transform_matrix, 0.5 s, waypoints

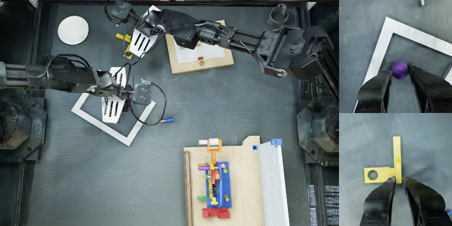R 281 111 26, 21 45 -87, 91 -41 1, 7. L 76 132 29, -3 -26 -96, -100 10 0, 22. Camera -122 3 857, 20 0 -98, 1 -100 0
right matrix: 0.356 0.911 0.210 0.281 0.792 -0.413 0.449 0.111 0.496 0.006 -0.868 0.026; gripper: 0.007
left matrix: -0.095 -0.995 -0.026 0.076 -0.959 0.099 -0.265 0.132 0.266 0.000 -0.964 0.029; gripper: 0.022

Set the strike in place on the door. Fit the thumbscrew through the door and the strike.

right matrix: 0.339 0.914 0.222 0.279 0.780 -0.405 0.477 0.119 0.526 0.012 -0.850 0.036; gripper: 0.001
left matrix: -0.095 -0.995 -0.026 0.076 -0.959 0.099 -0.265 0.131 0.266 0.000 -0.964 0.029; gripper: 0.016
